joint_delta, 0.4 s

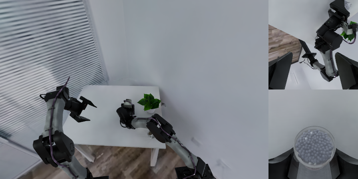R joints 48 147 103 23 60 18, 508 44 34, 95 -23 -18, -24 -97 2, 53. L joints 15 104 107 -84 30 -38, 345 291 235, 26 -45 -85, 70 -52 49, 86. Camera -100 33 867, 70 -4 -71, -9 -100 -3

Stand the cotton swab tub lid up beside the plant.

R500504508500496500487 L500504502502500498501
